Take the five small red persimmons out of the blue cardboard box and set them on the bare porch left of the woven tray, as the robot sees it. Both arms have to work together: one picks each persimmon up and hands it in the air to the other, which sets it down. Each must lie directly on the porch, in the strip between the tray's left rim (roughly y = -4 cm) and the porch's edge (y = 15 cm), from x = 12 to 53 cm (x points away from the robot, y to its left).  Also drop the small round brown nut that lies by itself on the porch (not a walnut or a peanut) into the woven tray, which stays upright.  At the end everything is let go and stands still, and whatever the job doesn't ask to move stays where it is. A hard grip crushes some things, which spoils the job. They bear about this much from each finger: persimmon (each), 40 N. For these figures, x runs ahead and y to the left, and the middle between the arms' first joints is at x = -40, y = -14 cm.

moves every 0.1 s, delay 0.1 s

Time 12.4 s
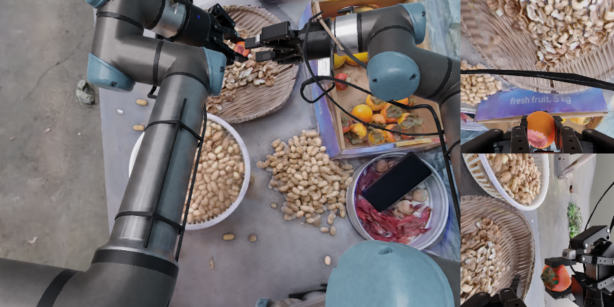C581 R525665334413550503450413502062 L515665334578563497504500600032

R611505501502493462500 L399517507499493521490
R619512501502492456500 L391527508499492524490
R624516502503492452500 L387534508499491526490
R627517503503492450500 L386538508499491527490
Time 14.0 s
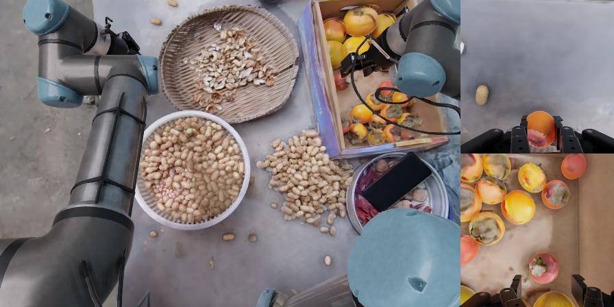C581 R595697335488599498402488487062 L458711339541591505487500599032

R500504499 L499508500
R500502499 L499505500
L499502500
hold
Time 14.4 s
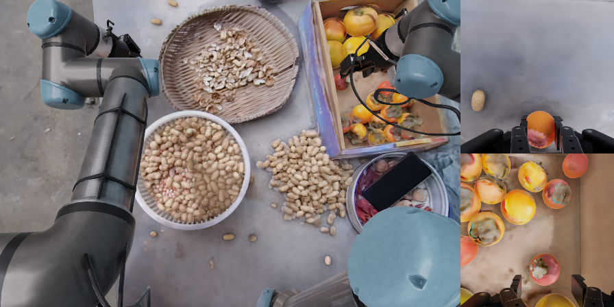C581 R595698335488599498402488487062 L457713339541591505487500599032

hold
L499498500
L500498500
L500498500
L500497501
L500498501
L500498501
L500498501
hold
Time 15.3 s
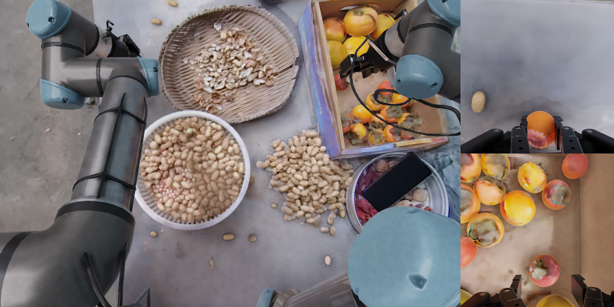C581 R595698335488599498402487488062 L457713338541591505487500599032

hold
hold
hold
hold
R498513500 L500501499500500500520
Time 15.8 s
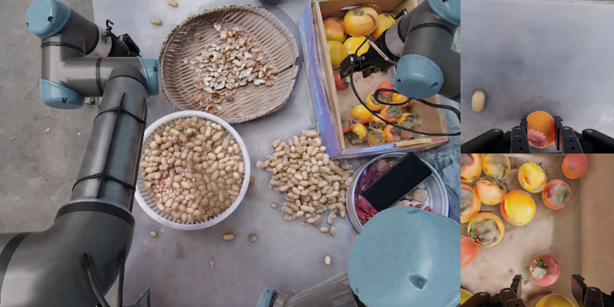C581 R595698335488599498402488488062 L457713339541591505487500599032

R497526500 L500501499500500500520
R495538499 L500501499500500500520
R493547498499499501500 L500501499500500500520
R493543498 L500500499500500500518
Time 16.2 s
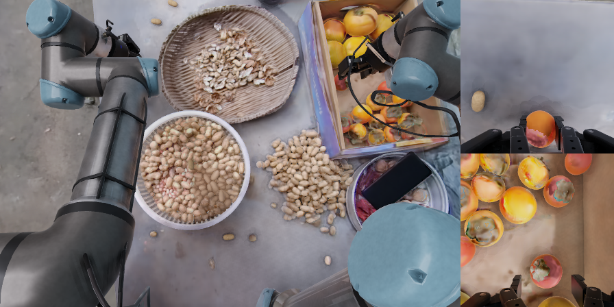C581 R595703335488599499402488487062 L457713339541591505487500599050

R494538498 L500500500
R495527498
R496518498
R497511499
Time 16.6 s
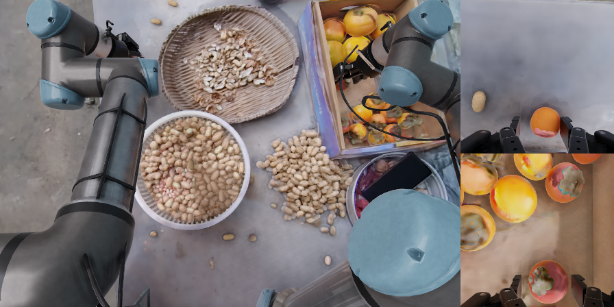C581 R593711335487599498402487487062 L457713338541591505487500599052

R498507499
R498505499
R499502499
hold
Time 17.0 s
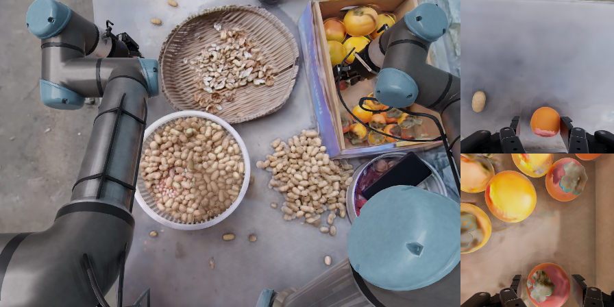C581 R593713335487599498402487487062 L457713338541591505487500599052

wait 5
R501498501
R501498501
hold
hold
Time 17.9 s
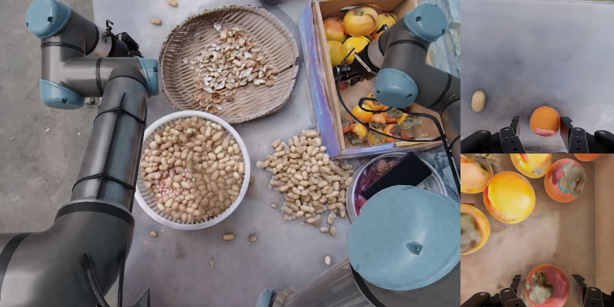C581 R593712334487599498402487487062 L457713339541591505487500599052

hold
hold
hold
R500501500500501500460 L497493499500500500530
R500501500500500500460 L494485499500500500530
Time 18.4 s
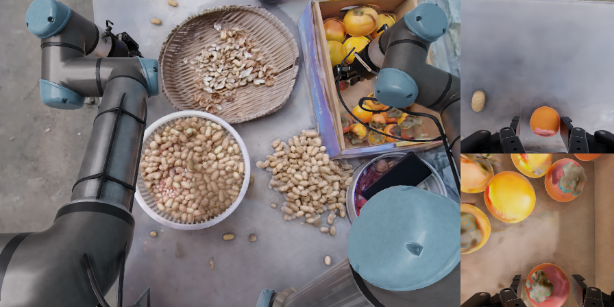C581 R593712335487599498402487487062 L457713339541591505487500599052

R500501500500500500460 L489470498500500500530
L485454498500500499530
R500501499500500500460 L487438496501501497517
R500501499500500500460 L490426495501502494500
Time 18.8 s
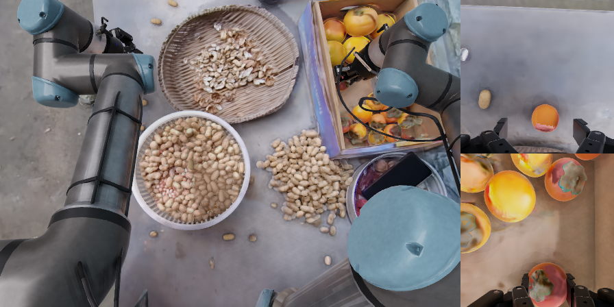C581 R593712335487599498402487487042 L454706338541591505487501599082

R502487499500500500460 L499418493501503491500
R503473499500500500460 L506413492501504488500
R503446499 L520414492501505486500
R503422501 L531416492501506484500
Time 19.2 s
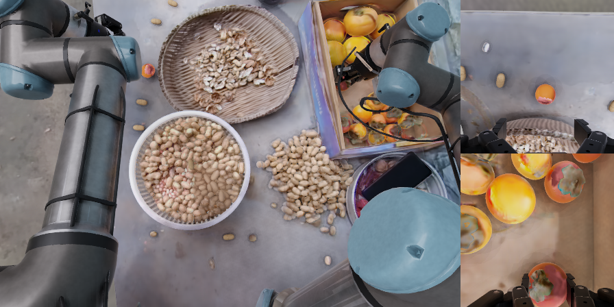C581 R593709334487599498402487487042 L454687336548588504490501599082

R500403501500500501490 L546426493501506483500
R496391500 L559435495502506483500
R477399500499502509490 L571447497502506483500
R458411499499503515490 L579456498502506483500
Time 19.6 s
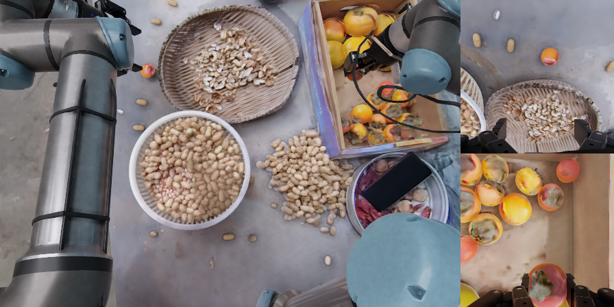C581 R593686335486599498402486487042 L465671335560580502495502600082

R429435498499505525490 L583463499501506484500
R406456498499506533490 L586467499501506484500
R389472498498507539490 L586470499501506484500
R380481499498507542490 L587472499501506484500
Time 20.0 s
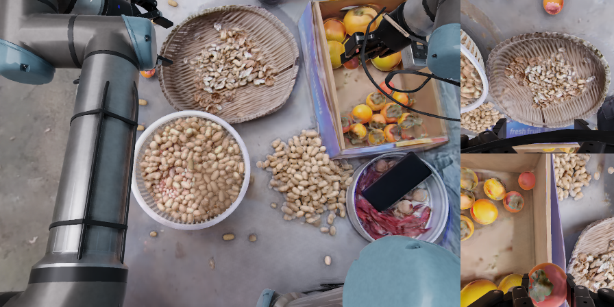C581 R576672334465594498407465491042 L485662335570571499500501600082

R375487498498507544490 L584483498501505487500
R374489498498508545490 L581494498501504489500
R376490498498508544490 L573509497500503492500
R380491498497507543490 L565522497500502495500
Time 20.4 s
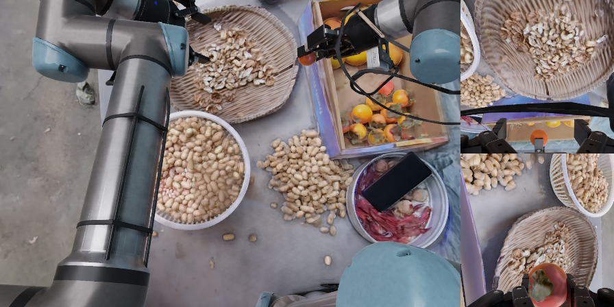C581 R546669334434575500425434497042 L505659334577564497504500600082

R398493499498506537490 L554526497500501497500
R415494499498505531490 L545526497
R442496499498504521490 L536524497
R464498499499502513490 L530521498
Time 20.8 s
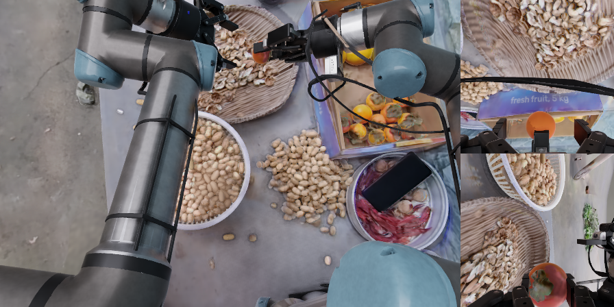C581 R523667334415552503448415501042 L517665334579562497505500600082

R480499499499501507490 L521515498
R490500499499500504490 L514510499
R494500499 L508506499
R497500499 L505503499
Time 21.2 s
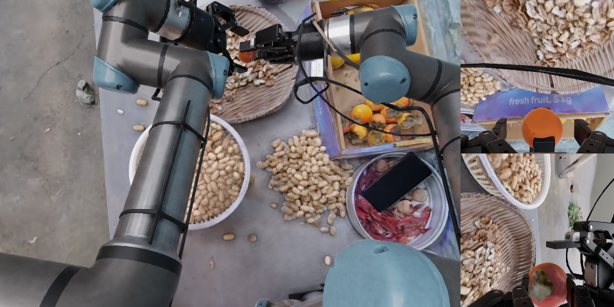C581 R518667334412547504453412502042 L521668334579561497505500600082

R498500500 L503502499
L502501499
hold
hold
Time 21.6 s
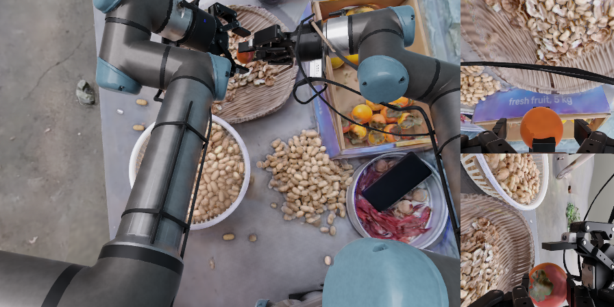C581 R518667334412546503454411503042 L522669333579561496505500600082

hold
L500500501500500500460
L500499502500500500460
L500499502500500500460
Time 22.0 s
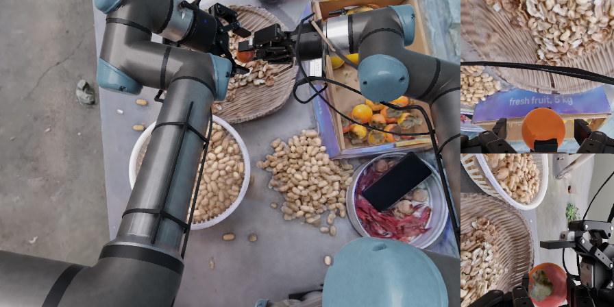C581 R518667334412547503454411503042 L522669333579561496505500600082

L500499502
L500499501500500500460
L500499501500500500460
L500499500500500500460
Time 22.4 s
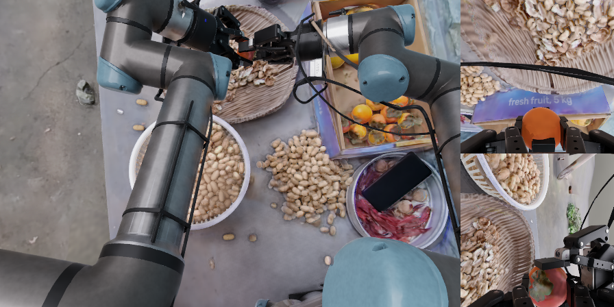C581 R518667334412547503453412503042 L522669334579562497505500600043

L500499500500500500460
R500498500501501500516 L500498500500500500460
R500497500501501500516 L500497500
R512491499501500500516 L488490501
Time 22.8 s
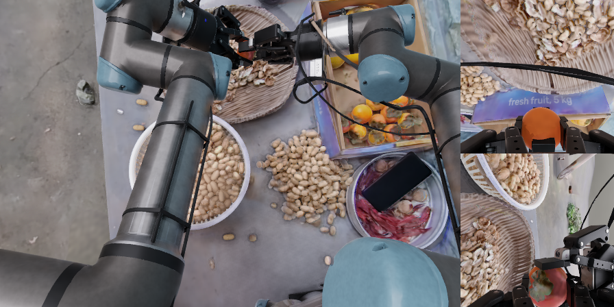C581 R518667334412547503453412503042 L522669334579562496505500600043

R524485498501500500516 L476483502
R548484490505492494514 L450484509500498505490
R568486483510484487500 L427486516500496509490
R583494473516474479500 L409500525500494515490
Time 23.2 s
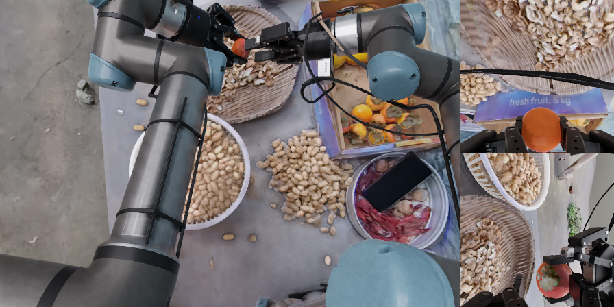C581 R525665333413549502451413499058 L515666335577563497504500600043

R591501465521465472500 L397512532499493520490
R596507459524460468500 L390522536499492523490
R598511457526456466500 L386530538499491525490
R599513456527454464500 L384533539499491526490
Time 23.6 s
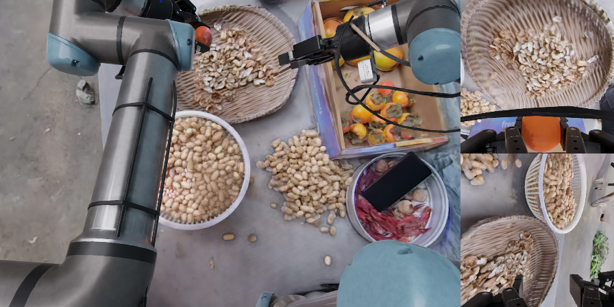C581 R547666325428569490437429468059 L491669343566575501498501600043

R600513456527454464500 L383535540499491526490
R601514457528453463500 L395547536499492524490
R601515457528454463500 L406558532499493521490
R594527460526457465500 L433576523499494515490
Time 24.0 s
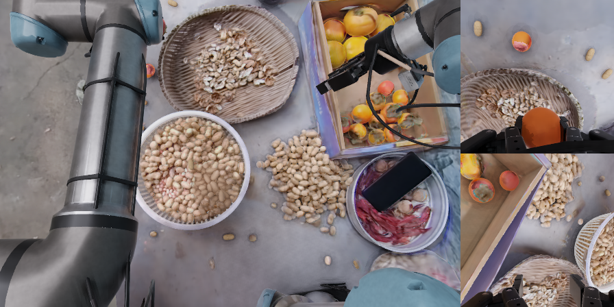C581 R570669314458590486440461430059 L465679352549587504491500600043

R587538463524460467500 L456590516499496510490
R566559471518469475500 L476587510500498506490
R547576479512478482500 L488580504500499503490
R528575486507487489500 L494564501
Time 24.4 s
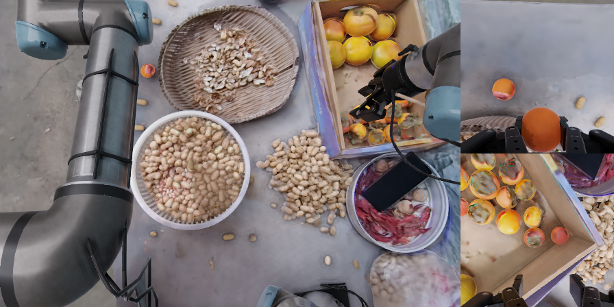C581 R590680307485599495459490410059 L455699356541591505488500599043

R515570491504493494500 L497550500
R507551494502497497500 L498533500
R503533496 L498521500
R501519497 L498511500
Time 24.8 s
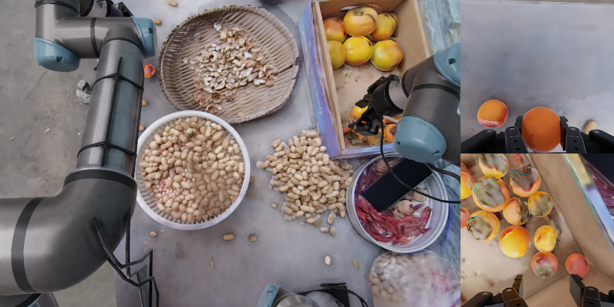C581 R593695305491600498463495407059 L455710356541591505488500599043

R500510498 L498506499
R500505498 L498503499
R500503499 L498501499
hold
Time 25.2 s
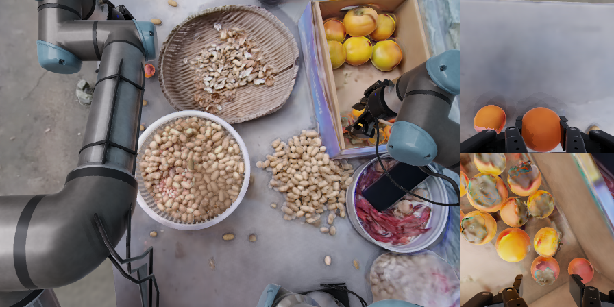C581 R593698304491600498463495407059 L455712356541591505488500599043

hold
hold
hold
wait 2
R500498501
